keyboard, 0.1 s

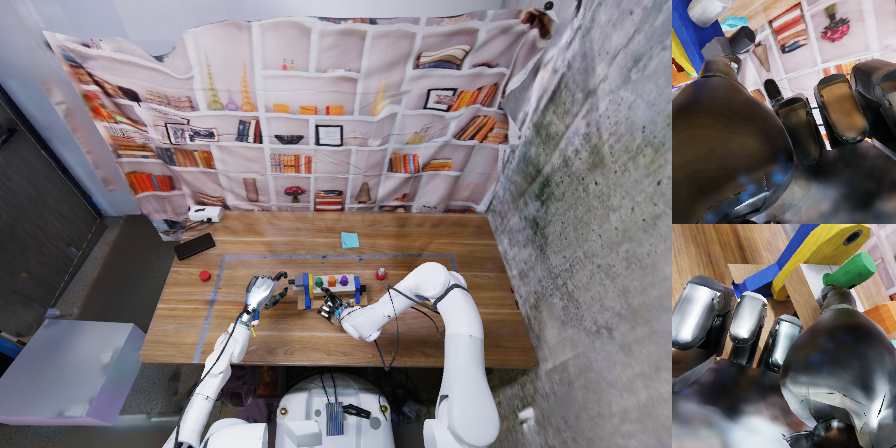R -29 1189 609, -45 10 89, -2 -99 11, 27, tips 43 -149 238, 44 -186 237, 36 -146 143, 59 -145 137, 72 -151 119. L -166 1107 600, 42 68 61, -9 -63 77, 29, tips -44 154 224, -44 195 223, -21 159 126, 2 160 127, 18 171 111. Camera 1289, 1 78 62, 100 -2 0

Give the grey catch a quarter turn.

R> x27 L> f3 w2 i1 x1
